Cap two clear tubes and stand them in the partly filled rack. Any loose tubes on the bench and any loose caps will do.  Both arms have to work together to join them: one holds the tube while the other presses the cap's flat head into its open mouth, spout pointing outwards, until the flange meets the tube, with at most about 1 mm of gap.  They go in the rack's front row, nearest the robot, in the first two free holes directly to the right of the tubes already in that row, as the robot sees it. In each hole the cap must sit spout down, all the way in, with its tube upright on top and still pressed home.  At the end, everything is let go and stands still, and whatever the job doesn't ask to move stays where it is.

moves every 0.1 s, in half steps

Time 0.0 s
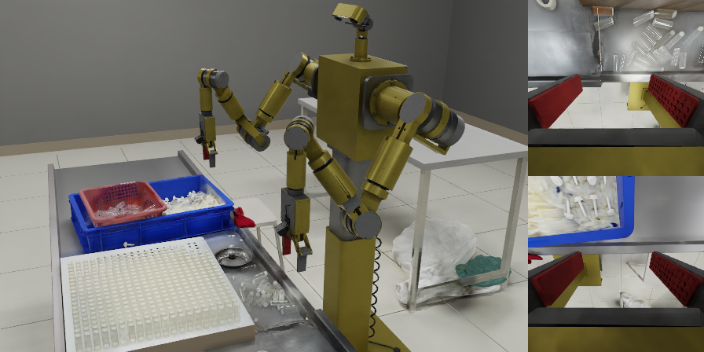C520 R446687792502600502466498594085e482655818 L520686589499600502463498593085e566657594

R490498486500500500494 L495500507500514500500
R484496475500502500494 L489502513500530500500
R466490447500502500485 L479504522500554500490
R451488424500502500490e460454475 L472504530499574502490
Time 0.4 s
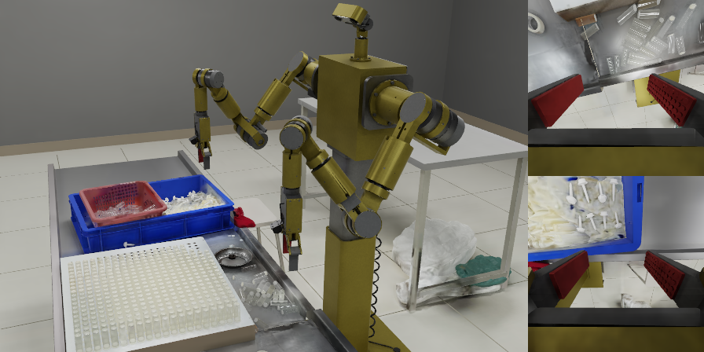C520 R440685783501600502466499594071e479651813 L517687593500600502494498600078e566655591

R443484413499502502481e457442467 L470504534499582502485e501470456
R439482411499502502489 L470506536498586499494e498464454
R440492408497502501479 L471506532498588499490
R440500408500502500488 L468506535500588500492
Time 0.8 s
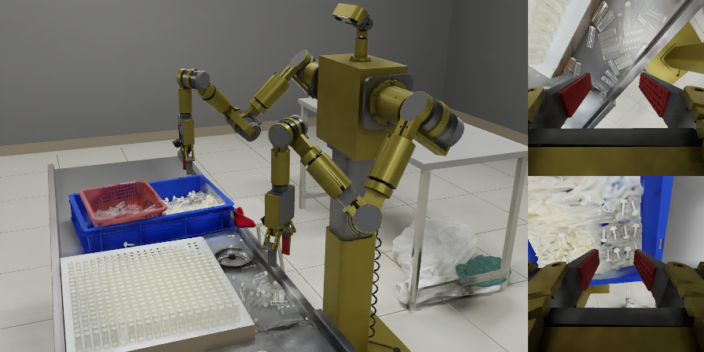C520 R426683763499600500468500595045e472641805 L510688601500600502557498582062e565648584

R464544442500502500492 L468506535499586502487
R486580475 L470504536497586501493
R501576498 L470504536498586499489
R502552505 L468506535500586500494
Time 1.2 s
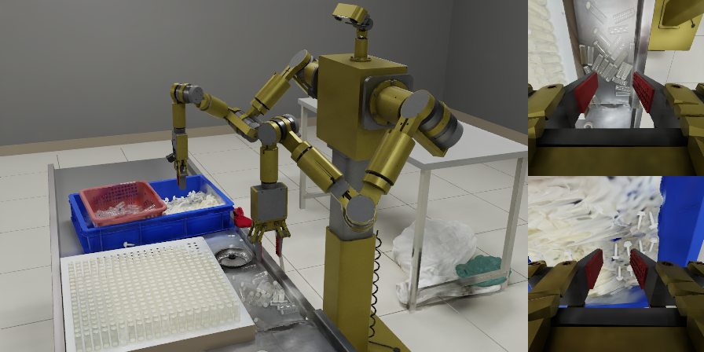C520 R422695755499600498468501595039e473641801 L503689609500600501596500529047e560642582

R502536507 L467506537500586500500
R504526508 L467504537500586500500
R504514506 L467504537499586502500
R504506506 L467504537499586502500
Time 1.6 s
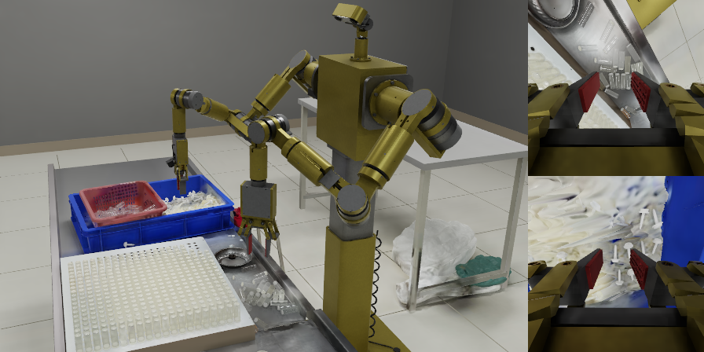C520 R423699755499600499468501595039e474643802 L496691616500600501593500463045e554635582

R502504505 L466506539498586499500
R502504505 L466506539498586499500
R502502505 L466506539500586500500
R502502505 L466504539500586500500e470492536
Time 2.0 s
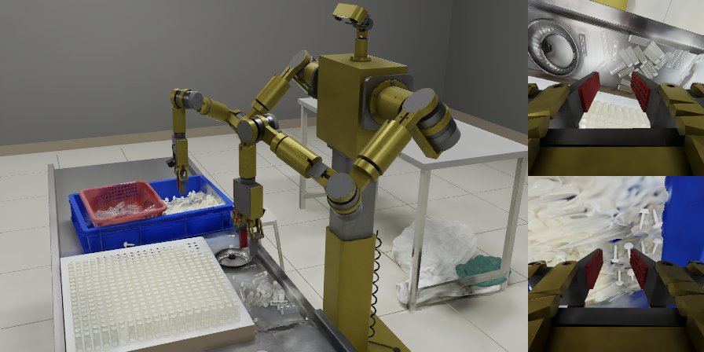C520 R422699755499600499468501595039e474643802 L488692624500600500549500413045e548630586

R502502505 L466510541500586500500e471500543
R502504505 L467516543500586500500
R502504505 L475542533500576500500
R503502503e495494509 L478566524500566500500e496528533
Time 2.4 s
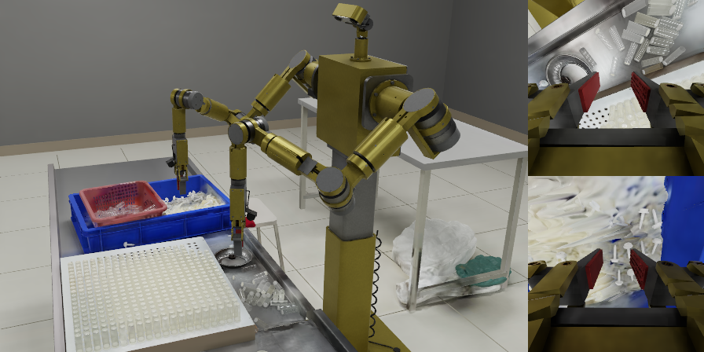C520 R423699756499600499468501595039e474643802 L481698631499600499489499401045e544629593

R503502503e495494509 L493564512498538499500e504542529
R500502504 L503554510501514498500
L502538501501506498500
L500524500
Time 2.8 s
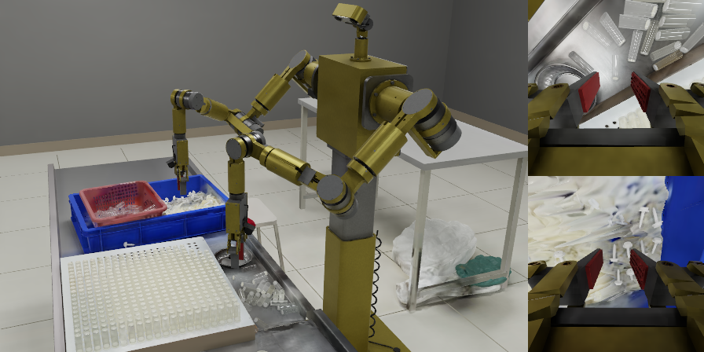C520 R423700756499600499467500594039e473642803 L480708632500600499477499403045e545635596

L501512503e505514508
L502504501e504512508
hold
hold
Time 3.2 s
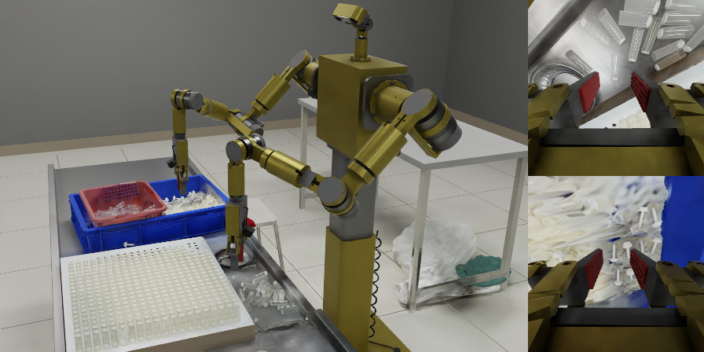C520 R423700756499600499467500595039e473642804 L480709632499600500477499403045e545637597

hold
R501510498500502500476 L504510501500504500485
R502520494500504500476 L506522500500508500485
R504534495501504498483 L506536500500506500489
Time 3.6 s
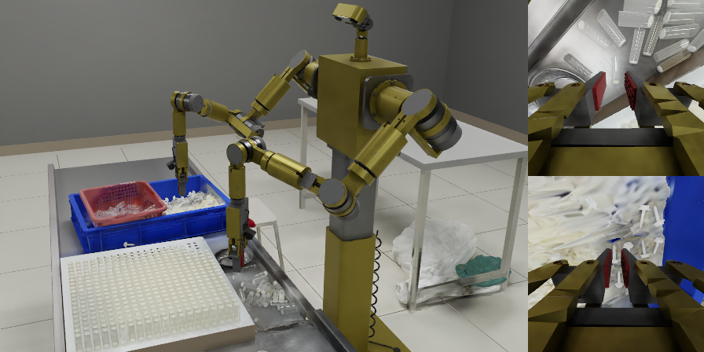C520 R423703756499600499469500595012e474643804 L481712633499600500474499403026e546638597

R503544497 L504546500500504500500
R503538499 L504540500
R502528501 L504530500
R502518501 L502518501
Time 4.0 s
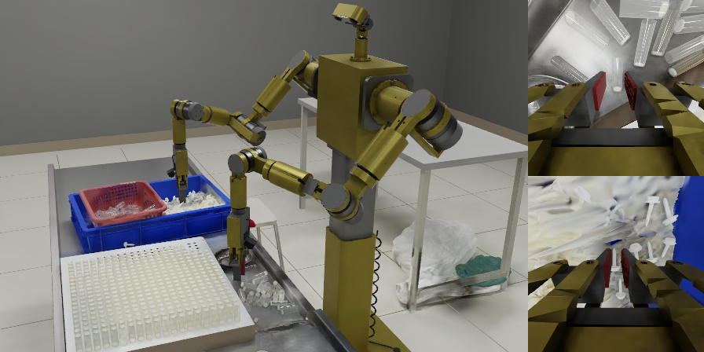C520 R423709756500600500471500596013e475645804 L482719633499600500473499404026e548641598

R502512501 L500512500e503512510
R500508500500500500495 L500506500500500500489e503512510
R500506500500500500495 L501504503501500498489
R500502500500500500489 L500504500500500500485
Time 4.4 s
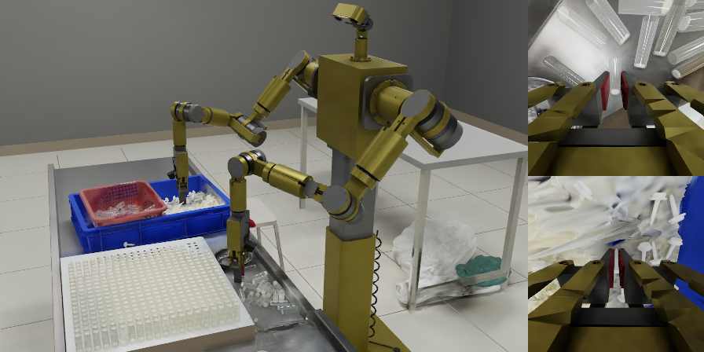C520 R423711755500600499471501596005e476646804 L481721633499600499472499404014e548643599

R500502500500500500495 L500502500500500500495
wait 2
L500500500500500500505
hold
R502488501 L500480500
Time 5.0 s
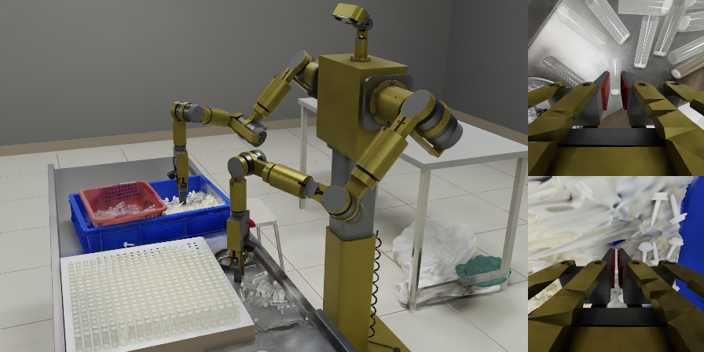C520 R423711755500600499470501596004e475646804 L482721632500600499472499404014e548642599

R502476501 L499462502
R500456500 L497428508503486499500
R498438499 L500400513505474498500
R497420497 L496410528513448494500
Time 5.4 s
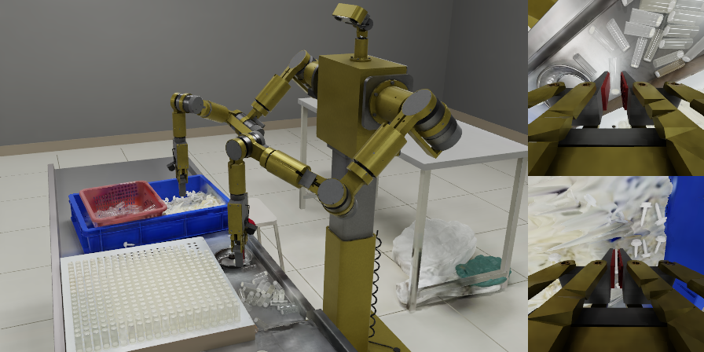C520 R423700756500600500470499595004e473642803 L482705634502600503489503401014e545638599

R499410497 L494432538516424491500
R503410486495500502498 L497450544517418489500
R509412471491500501498 L499460544519418490500
R519432447483500500498 L499466544519420490500
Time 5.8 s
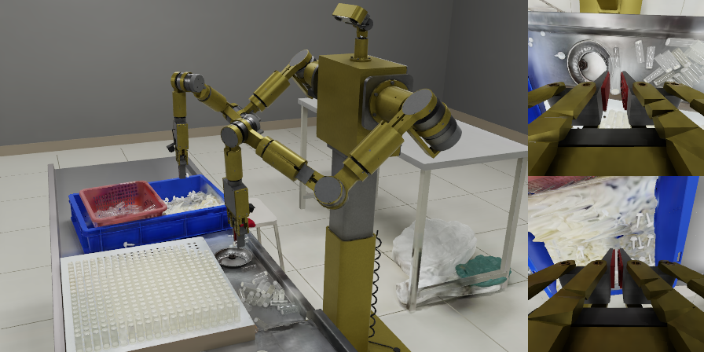C520 R425682752499600495470504595004e471636799 L482695643504598518551513415014e543639604

R527450427476502502498 L499468542517420489500
R534476419472502500498 L499468542517418487500
R538490414470500500498 L499470544518420485500
R541496413473502498498 L499472544518420481500e507518515
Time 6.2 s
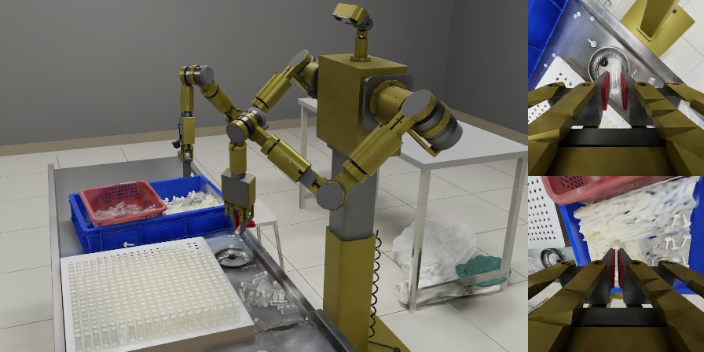C520 R432677735499597476472523593004e475640795 L482688652499595531592513464014e545644611

R539496412473502498498 L499474544518420479500e508516514
R539496412470500500498e527536497 L499476542519424477500
R540496415470502500498e526538505 L500476545520424475500
R539498416472502500498 L498478546521424472500
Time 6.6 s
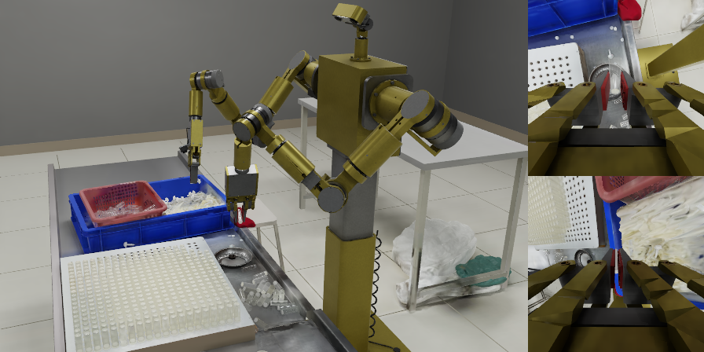C520 R440676716498589455473543586004e481648793 L481683661494591542597495525014e547648616

R539496416472502500498 L498480546524426470500e508514512
R541496413473500498498 L500482547525428467500e511514500
R541496413471500498498e528534510 L501486539524430464500
R542496415470502500498e526536522 L499484544527430463500
